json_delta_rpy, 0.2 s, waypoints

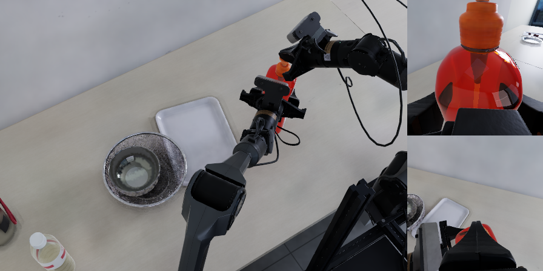R 336 -180 318, 75 26 -61, 32 -95 0, 0. L 332 -178 185, 60 -74 -31, -77 -63 0, 68. Camera -205 355 1194, 44 -25 -86, -51 -86 -1

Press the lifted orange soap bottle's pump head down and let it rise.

{"right": {"position": {"x": -1.7, "y": -0.9, "z": -3.7}, "rotation": {"roll": -0.5, "pitch": 1.7, "yaw": 0.0}}, "left": {"position": {"x": 1.1, "y": -0.3, "z": 2.3}, "rotation": {"roll": -1.0, "pitch": -1.4, "yaw": 0.1}, "grip": 0.54}}
